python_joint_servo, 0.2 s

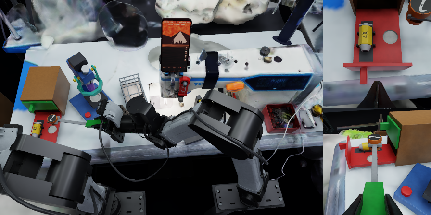R joints 55 115 49 48 -21 -6, 239 242 106, 21 94 -27, 98 -22 0, 21. L joints 76 88 53 -47 41 77, 172 453 103, 67 -4 -74, -7 -100 0, 0. Camera -105 65 826, 47 -4 -88, -8 -100 0
right.servo_j([0.966, 1.999, 0.863, 0.841, -0.365, -0.107])
right.gripper.move(0.021)
left.servo_j([1.333, 1.532, 0.929, -0.815, 0.719, 1.346])
left.gripper.move(0.000)

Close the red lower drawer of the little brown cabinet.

right.servo_j([0.975, 2.160, 0.975, 0.891, -0.396, -0.126])
right.gripper.move(0.000)
